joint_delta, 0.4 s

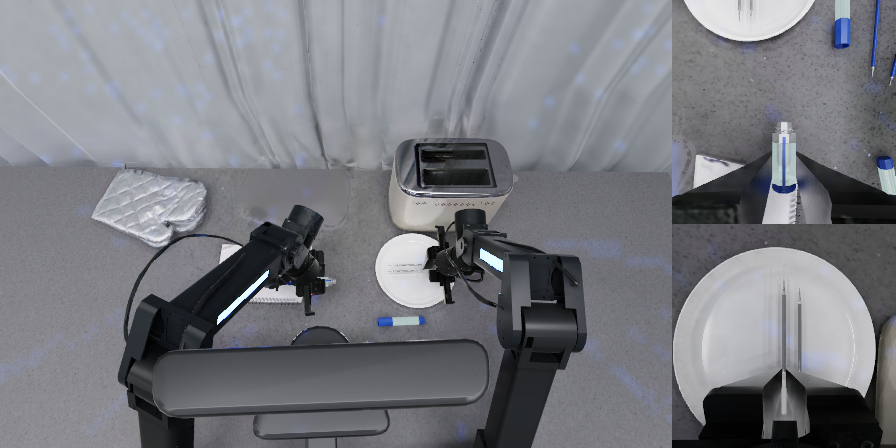R joints -6 124 71 -24 -20 85, 410 -237 23, 20 32 -93, 98 -3 21, 3. L joints -29 120 86 -43 12 -119, 368 8 105, 5 -28 -96, -100 1 -6, 18. Camera 70 -19 929, 47 -1 -89, -6 -100 -2

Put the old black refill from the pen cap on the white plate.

R500507501501509497497 L500500500500500500482
